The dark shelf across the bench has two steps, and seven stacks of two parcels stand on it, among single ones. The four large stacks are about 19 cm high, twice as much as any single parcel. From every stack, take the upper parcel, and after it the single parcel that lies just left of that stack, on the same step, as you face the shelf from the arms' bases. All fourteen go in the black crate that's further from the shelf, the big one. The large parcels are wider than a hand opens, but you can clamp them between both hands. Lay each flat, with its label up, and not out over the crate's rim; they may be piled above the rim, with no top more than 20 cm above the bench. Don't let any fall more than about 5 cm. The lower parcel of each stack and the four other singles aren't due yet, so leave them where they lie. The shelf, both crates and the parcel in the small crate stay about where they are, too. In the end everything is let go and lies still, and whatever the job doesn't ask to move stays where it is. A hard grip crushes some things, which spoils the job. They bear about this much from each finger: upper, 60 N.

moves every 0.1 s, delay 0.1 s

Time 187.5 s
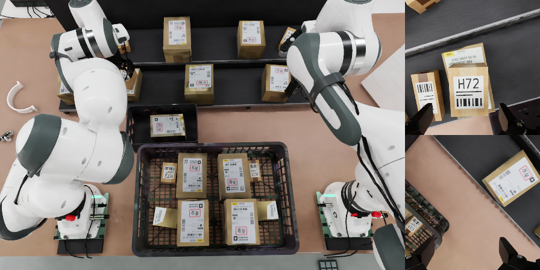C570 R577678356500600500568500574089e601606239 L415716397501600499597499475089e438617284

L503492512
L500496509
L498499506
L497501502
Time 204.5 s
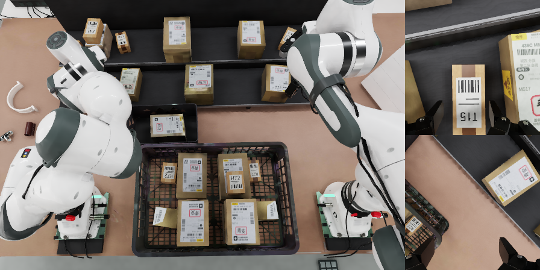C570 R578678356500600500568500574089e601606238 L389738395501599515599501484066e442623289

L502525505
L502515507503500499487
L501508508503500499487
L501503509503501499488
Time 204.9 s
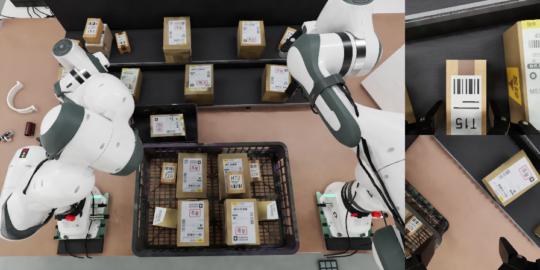C570 R578678356500600500568500574089e601606238 L390743394502599515599501485053e442625292

L500502509503501499500
L500502509
L500502509
L499502507
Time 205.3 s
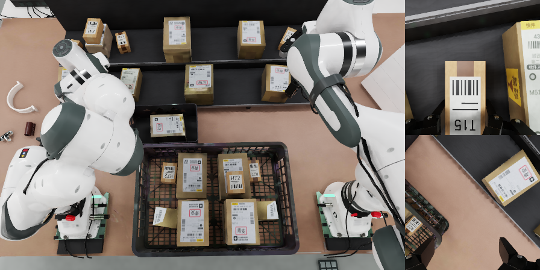C570 R578678356500600500568500574089e601606238 L390743395503599516599500484053e442625292

L500502506
L501501504
L502500503
L502500502499500499460
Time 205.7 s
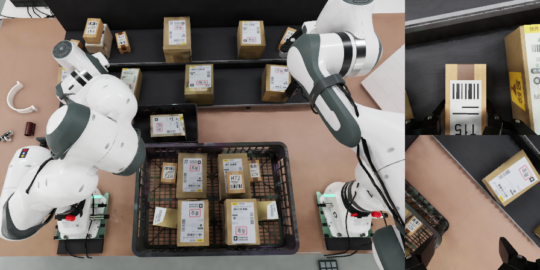C570 R578678356500600500568500574089e601606238 L389744396502598518599501484053e443627292

L502501500499500499460
L504491497499499499460
L505481494499500499460
L507459492499500499460
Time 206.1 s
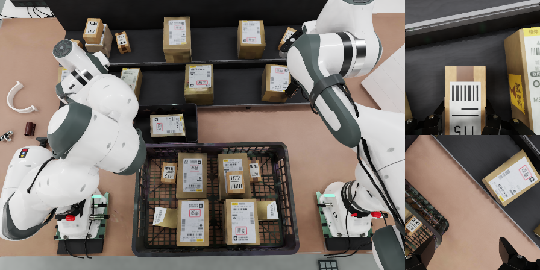C570 R578678356500600500568500574089e601606238 L390743397503598518599500484051e443627291

L509440489499501500460
L520431478499504500490
L531433468498506500490
L545450452497511500490
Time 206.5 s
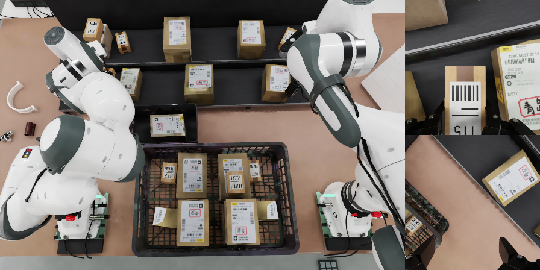C570 R578678356500600500568500574089e601606238 L395724397504598520597501478051e443624281

L553467442497514500490
L559486436497516501490
L561498434497517502490
L561504435497518503490
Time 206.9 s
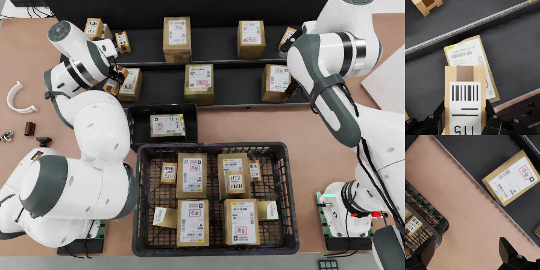C570 R578678356500600500568500574089e601606238 L417715385510598519591498459051e441621260

L559505437497518504490
L557505439497517504490
L556504441498517504490
L557504443498517503490
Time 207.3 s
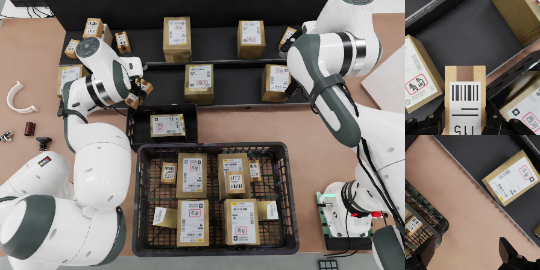C570 R578678356500600500568500574089e601606238 L441715368513598515579499439051e436622242

L559504445499517503490
L561504447499517502490
L563505448499517502490
L565505449499517501490
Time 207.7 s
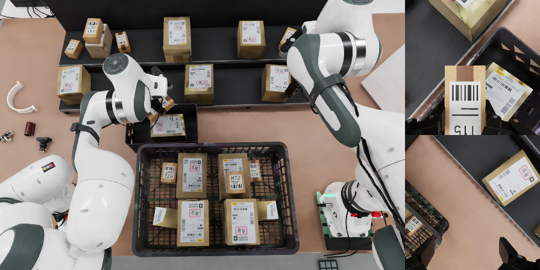C570 R578678356500600500568500574089e601606238 L462715353514598512564500423051e430624230

L565504450499517501490
L566504450499517501490e492508483
L566503451499517501490e495508487
L567503452499517501490
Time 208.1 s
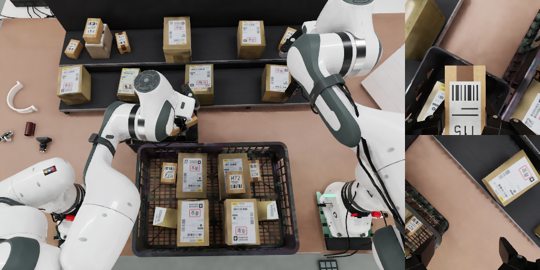C570 R578678356500600500568500574089e601606238 L485716337517598508545500411051e427626224

L567502453500518501490
L568501455500518501490
L568500457500519501490
L567499460500519501490
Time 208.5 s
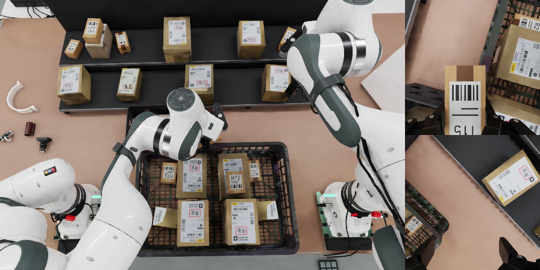C570 R578678356500600500568500574089e601606238 L508717321517598505526500403051e427628223

L565499465500519501490
L554505474500516501490
L545511482500513501490
L527515492500508500490
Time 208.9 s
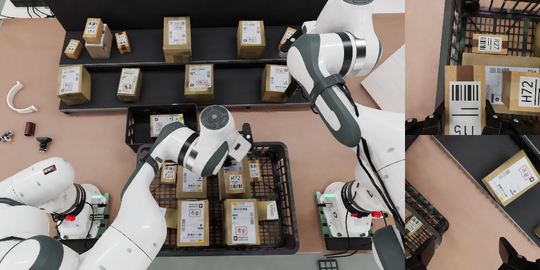C570 R578678356500600500568500574089e601606238 L526721309517599501507500400051e431631224

L514516498500504500490
L506508503
L503499505
L504492505
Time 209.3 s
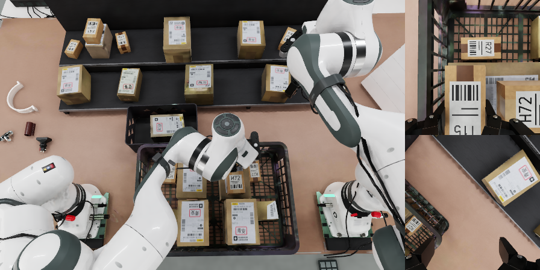C570 R578678356500600500568500574089e601606238 L528728307515599499503499400051e434634225

L505488505501500497490
L505488504501500497490
L504488505501499497490
L503489504
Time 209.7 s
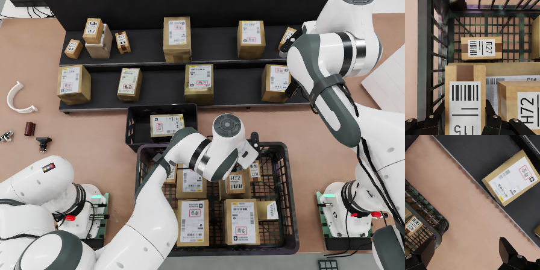C570 R578678356500600500568500574089e601606238 L529727307515599500503500400051e434634225

L502491502
L501494500
L500497498
L499499496
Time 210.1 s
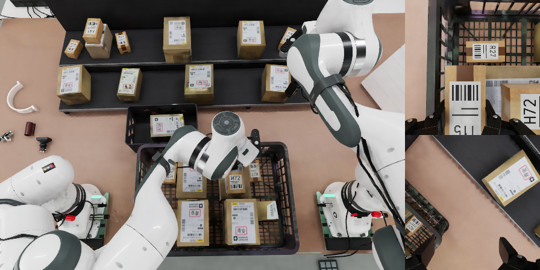C570 R578678356500600500568500574089e601606238 L530725309517599501504501400051e434634225

L499499496
L499499496
L499499497
L498500498
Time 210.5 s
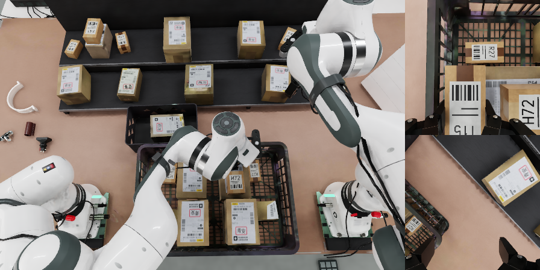C570 R578678356500600500568500574089e601606238 L530725308517599501503500400051e434634225

L498500499
L497501500
L497502500
L497502500
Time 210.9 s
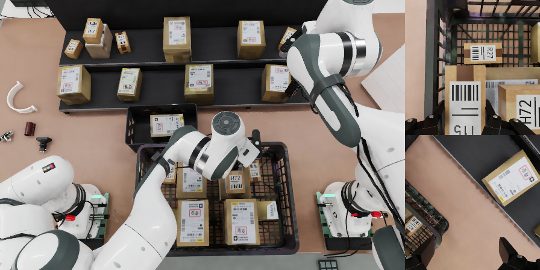C570 R578678356500600500568500574089e601606238 L530724308518598500503500400051e434633226

L498502500
hold
hold
hold
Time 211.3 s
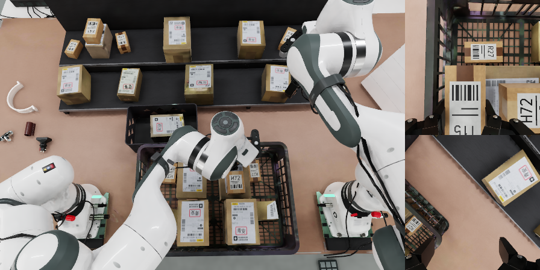C570 R578678356500600500568500574089e601606238 L529725308517598501504500400051e434633225

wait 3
L500505501
L500511502
L500516502
L500519503
L502518504
L503516505
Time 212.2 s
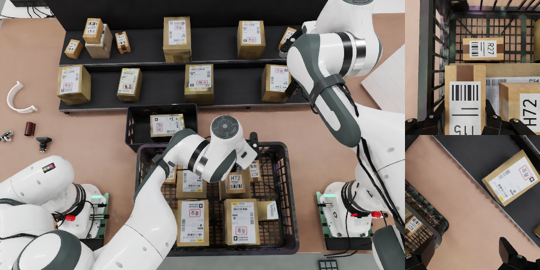C570 R578678356500600500568500574089e601606238 L528729307517599501504500400051e434634225

L503511506500501499514
L503507506500501499512
L503504506501501499512
L503503506501501499507
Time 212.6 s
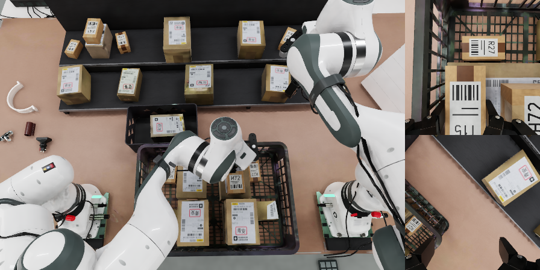C570 R578678356500600500568500574089e601606238 L528731307517599500505500400063e434634226

L503503506
L503503505
L502503505
L502504505
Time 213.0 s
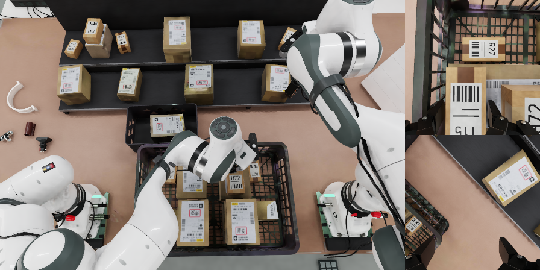C570 R578678356500600500568500574089e601606238 L529731307518598500505499400063e435634226

L501504505
L501503504
L501502502
L499491498
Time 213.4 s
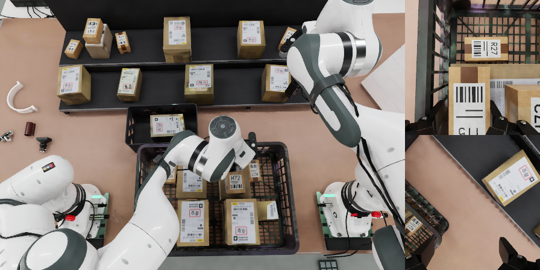C570 R578678356500600500568500574089e601606238 L529733309518598501504500400063e435635226

L497480494
L495467494
L491457493
L476461505499496502524
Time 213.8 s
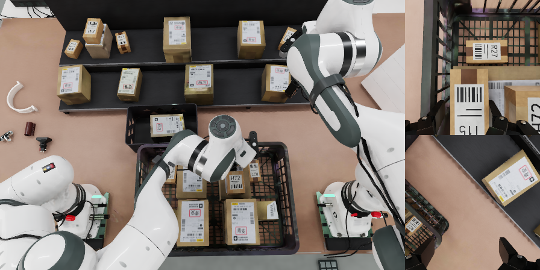C570 R578678356500600500568500574089e601606238 L530727309520598502503501400063e434635225

L462469518499491503524
L444478534498486503523
L432484543497482503510
L425487549496480503500
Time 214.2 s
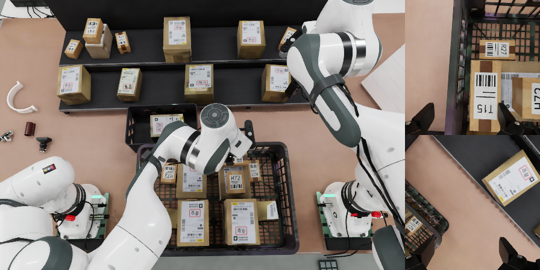C570 R578678356500600500568500574089e601606238 L521718319520598506512504401086e432633224

L422488549495479503500
L423488549494479503500
L424489549494479503500
L425490549493479502500
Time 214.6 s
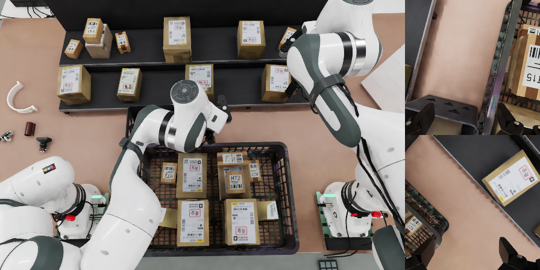C570 R578678356500600500568500574089e601606238 L501713338519598511531505405086e432630226

L426491549493479502500
L426493548493479502500
L427493547493479502500
L427494547493479502500
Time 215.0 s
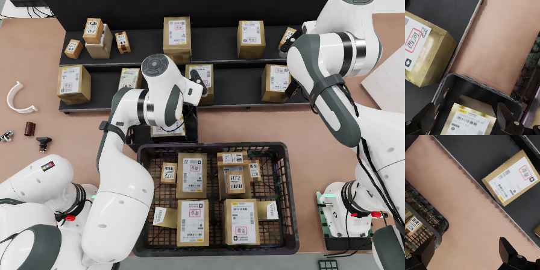C570 R578678356500600500568500574089e601606238 L481709357517598514549504413086e436628234

L428494547493479502500
L430494547493479501500
L432494548493479501500
L433493548493479500500
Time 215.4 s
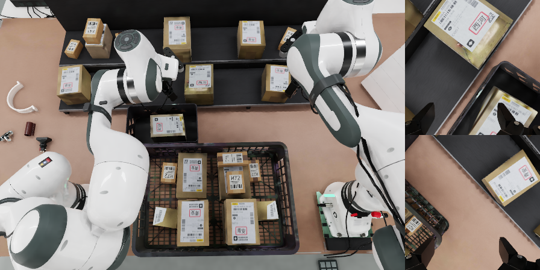C570 R578678356500600500568500574089e601606238 L461705375514598517564504424086e440626245

L435492549493479500500
L436490550493479500500
L437489551493479500500
L438490551493479499500
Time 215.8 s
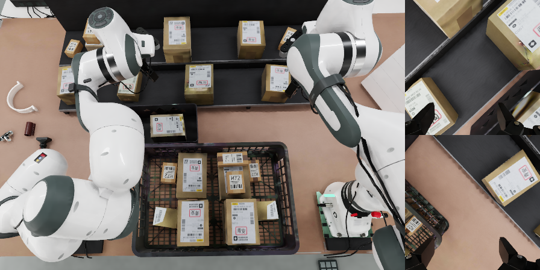C570 R578678356500600500568500574089e601606238 L441702393510598520578504438086e443624260

L439491552493479499500
L440491552493479499500
L440490553493479498500
L440489553494479498500
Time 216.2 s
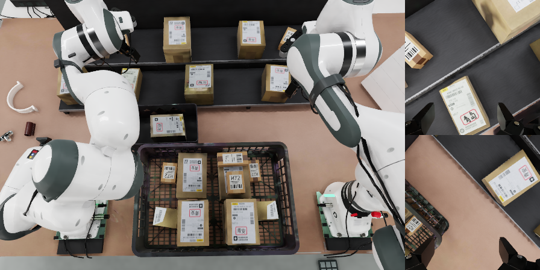C570 R578678356500600500568500574089e601606238 L421699410506598520589504454086e443623279

L440487554494479498500
L438486554495479498500
L437484555495479498500
L438483554495480498500
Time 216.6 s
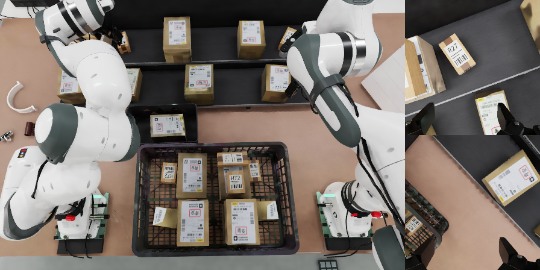C570 R578678356500600500568500574089e601606238 L402697428503598520596502472086e437624300

L439482553496481498500
L449484545496483499500
L458486538497485500500
L473494524497488501500
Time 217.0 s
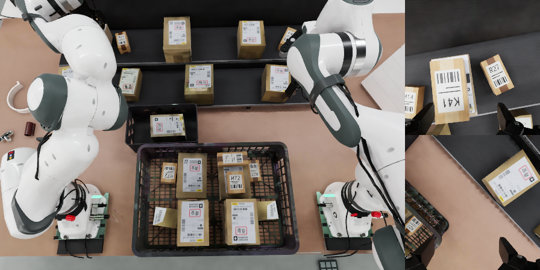C570 R578678356500600500568500574089e601606238 L385694443504598520599499487086e429626317

L484501513497491502500
L491501504497494502500
L494498500497495503500
L494493499498495502500
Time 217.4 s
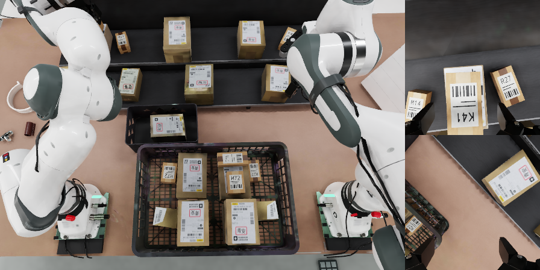C570 R578678356500600500568500574089e601606238 L383697447503598518600499491086e425628322

L493490499499496502500
L493489499499496502500
L492489498499496502500
L493490498499496501500
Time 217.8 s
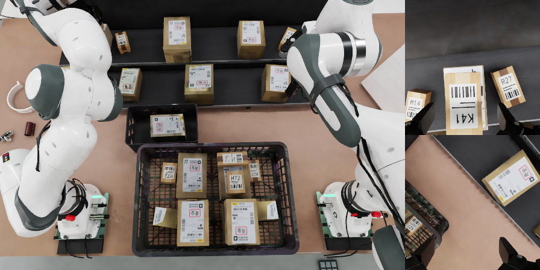C570 R578678356500600500568500574089e601606238 L382697447501598518600500493086e425628323

L495492498
L498495498
L500497498
L502498498
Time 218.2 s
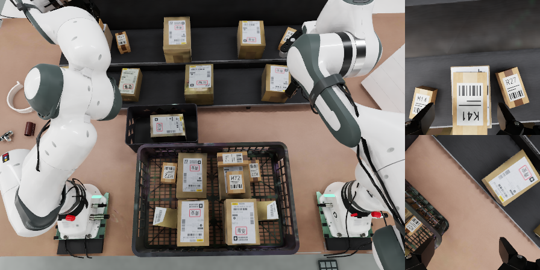C570 R578678356500600500568500574089e601606238 L380695447499598517600501496086e424628323

L503498498
L503499499
L503500499
L502501499
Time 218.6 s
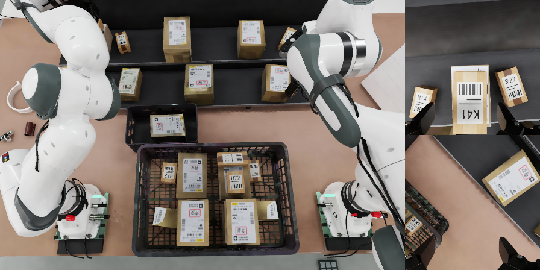C570 R578678356500600500568500574089e601606238 L381694447501598517600500496086e424627323

L502502499
L501502500
L501502500
hold
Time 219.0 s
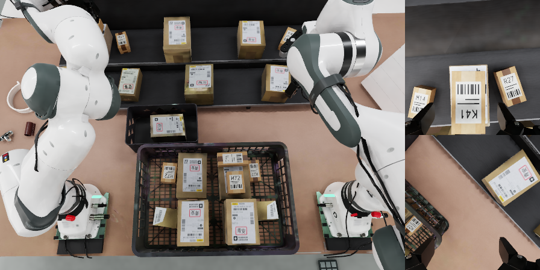C570 R578678356500600500568500574089e601606238 L381695447501599517600500495086e424627323

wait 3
L498509501
L497519502
L497530502
L496538501
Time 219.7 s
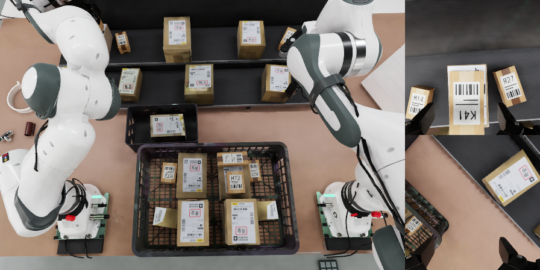C570 R578678356500600500568500574089e601606238 L382698446501599516600499495086e424627323

L497536501
L497532501
L496521503502501501473
L496513505502501501473
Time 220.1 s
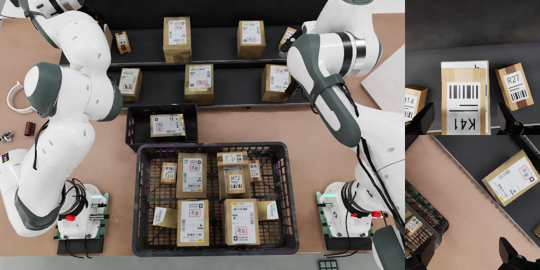C570 R578678356500600500568500574089e601606238 L382706445502599515600499496085e424628323

L496508506503501501474
L496506506503501501490
L496506506503501501500
L496506506503501501500
